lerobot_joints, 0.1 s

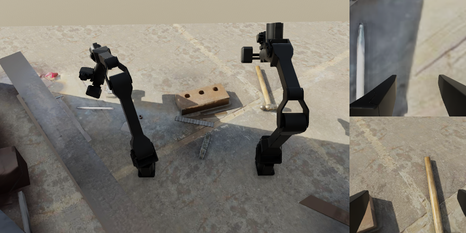R joints -1 71 73 -43 0 1, 356 -232 277, 76 0 -66, -2 -100 -1, 86. L joints 25 130 105 -53 -22 -58, 408 494 44, 1 41 -91, 100 -7 -2, 40. Camera -685 114 1097, 66 0 -75, -1 -100 -1
{"right_j1.pos": -0.7, "right_j2.pos": 70.8, "right_j3.pos": 73.1, "right_j4.pos": -43.5, "right_j5.pos": 0.0, "right_j6.pos": 0.9, "right_grip.pos": 100, "left_j1.pos": 25.4, "left_j2.pos": 129.9, "left_j3.pos": 104.8, "left_j4.pos": -53.3, "left_j5.pos": -21.6, "left_j6.pos": -58.3, "left_grip.pos": 46}

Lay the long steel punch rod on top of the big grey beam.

{"right_j1.pos": -0.7, "right_j2.pos": 70.8, "right_j3.pos": 73.1, "right_j4.pos": -43.5, "right_j5.pos": 0.0, "right_j6.pos": 0.9, "right_grip.pos": 100, "left_j1.pos": 27.2, "left_j2.pos": 119.7, "left_j3.pos": 87.9, "left_j4.pos": -46.2, "left_j5.pos": -21.5, "left_j6.pos": -56.8, "left_grip.pos": 46}
